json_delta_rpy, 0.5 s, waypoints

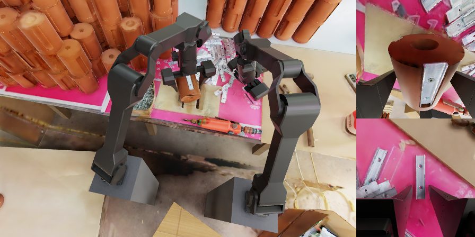R 433 -179 15, 19 -30 -93, -79 -61 4, 28. L 355 50 53, -16 -8 -98, 42 -91 1, 86. Camera -68 4 678, 42 8 -91, 20 -98 0

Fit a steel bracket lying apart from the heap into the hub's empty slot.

{"right": {"position": {"x": 0.0, "y": 0.0, "z": -1.5}, "rotation": {"roll": 0.2, "pitch": 0.2, "yaw": 0.0}, "grip": 0.00}, "left": {"position": {"x": 0.0, "y": 0.0, "z": -2.0}, "rotation": {"roll": 0.1, "pitch": 0.2, "yaw": -0.3}, "grip": 0.53}}
